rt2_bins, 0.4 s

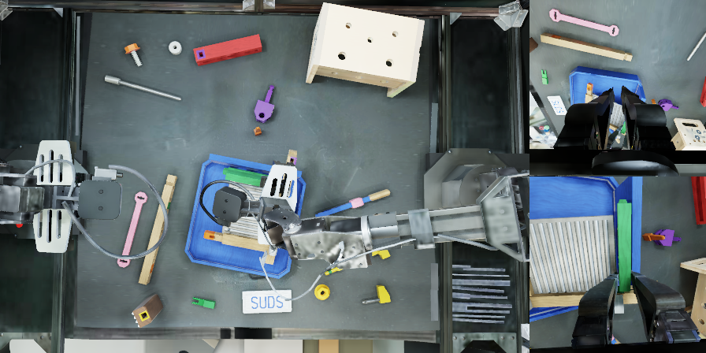R 18 -23 116, 40 19 -90, 91 -18 36, 14. L -5 252 249, 1 -25 -97, 100 0 1, 6. Camera -4 -1 859, 5 -2 -100, 1 -100 2

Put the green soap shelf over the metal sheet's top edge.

0 124 129 127 129 130 128 255 128 128 128 128 128 128 232
